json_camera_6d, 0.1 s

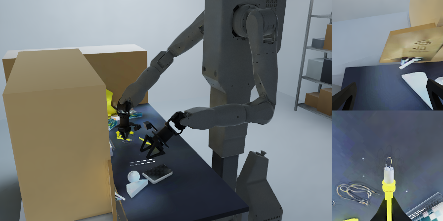R -250 170 1920, 0 94 35, -42 31 -85, 5. L -89 186 1371, -72 68 -13, -34 -19 92, 89. Base. Camera 869, 0 -94 -34
{"right": {"position": [-0.250, 0.170, 1.920], "rotation": [0.906, 0.151, -0.395, -0.423, 0.314, -0.850], "gripper": 0.005}, "left": {"position": [-0.089, 0.186, 1.371], "rotation": [-0.599, -0.710, -0.370, -0.343, -0.190, 0.920], "gripper": 0.089}, "base": [0.000, 0.000, 0.000]}

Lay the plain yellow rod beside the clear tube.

{"right": {"position": [-0.240, 0.168, 1.902], "rotation": [0.942, 0.126, -0.312, -0.337, 0.333, -0.881], "gripper": 0.000}, "left": {"position": [-0.089, 0.186, 1.371], "rotation": [-0.598, -0.711, -0.370, -0.343, -0.190, 0.920], "gripper": 0.089}, "base": [0.000, 0.000, 0.000]}
